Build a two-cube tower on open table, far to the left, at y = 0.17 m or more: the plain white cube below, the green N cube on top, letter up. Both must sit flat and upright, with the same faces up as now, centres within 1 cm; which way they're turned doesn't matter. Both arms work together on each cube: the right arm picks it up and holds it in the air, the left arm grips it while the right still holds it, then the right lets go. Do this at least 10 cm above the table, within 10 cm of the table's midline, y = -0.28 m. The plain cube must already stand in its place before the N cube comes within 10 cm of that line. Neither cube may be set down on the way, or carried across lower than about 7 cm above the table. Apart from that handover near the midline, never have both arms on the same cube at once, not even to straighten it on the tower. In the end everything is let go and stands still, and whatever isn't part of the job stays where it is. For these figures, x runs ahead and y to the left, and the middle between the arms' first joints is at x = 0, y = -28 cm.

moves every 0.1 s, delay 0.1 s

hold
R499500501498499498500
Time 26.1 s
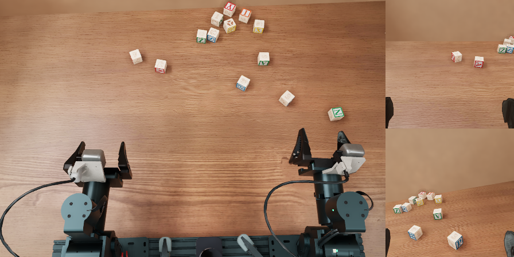C571 R578676308504500600598518496094 L452687304501514599600501499094

R498501502495498496500
R497500504493497493500
R496493505493496490500
R495484507493494488500
R494480510492492486500
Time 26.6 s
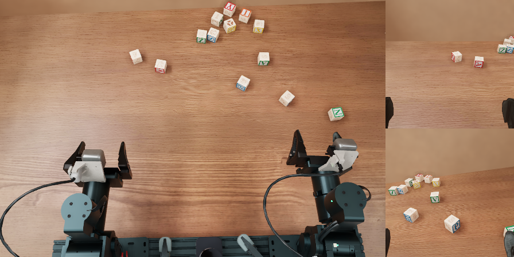C571 R577683309501514599599511497094 L452687304501514599600501499094

R494482513491490485500
R493484516490488484500
R493486519490486484500
R493487522490484485500
R493489525490482486500
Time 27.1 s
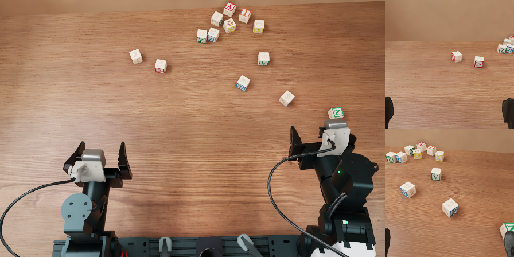C571 R576685315494537593600496508094 L452687304501514599600501499094

R494491528490480487500
R495494531491479488500
R497497533492478490500
R498501533493478492500
R499502534495477494500
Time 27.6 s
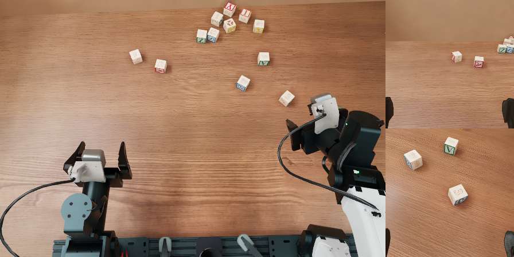C571 R576694325480563575593490534094 L452687304501514599600501499094

R500505534497477496500
R501508533498478498500
R502510531499479500500
R503510529500481501500
R504509528502483502500
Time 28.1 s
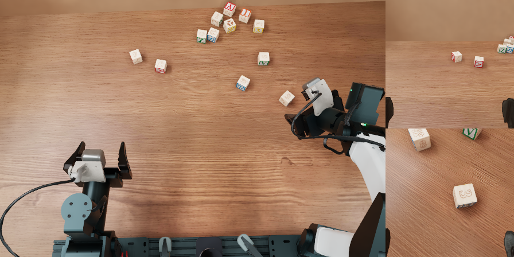C571 R577704334465572560584495554094 L452687304501514599600501499094

R503508526503484503500
R503507523504486504500
R503504520504488503500
R503500517505491503500
R502494516506493502500
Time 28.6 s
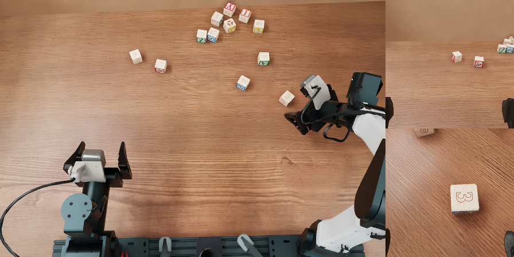C571 R578714339454574549575502566094 L452687304501514599600501499094

R502490514506496502500
R501488513506497501500
R502488512505498501500
R502489512505498501500
R502489512505499501500
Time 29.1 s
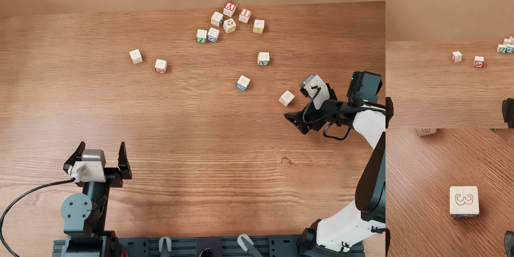C571 R578714340451573549572502569094 L452687304501514599600501499094

R501491508504499501500
R501495505
R501497504
R501499502
hold
